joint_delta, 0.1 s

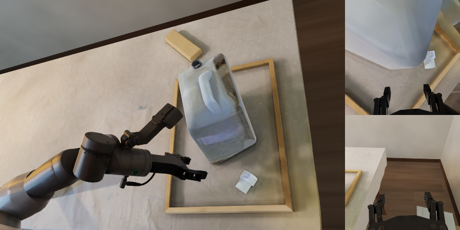R joints -3 9 35 -124 -7 48 55, 464 -342 204, 93 24 -29, 25 -97 0, 72. L joints -46 56 53 -130 -139 51 66, 324 79 100, 25 -41 -88, -51 -83 24, 62. Camera 142 -207 717, 41 48 -78, 22 -88 -43

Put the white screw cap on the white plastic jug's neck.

L417424618482487404591499
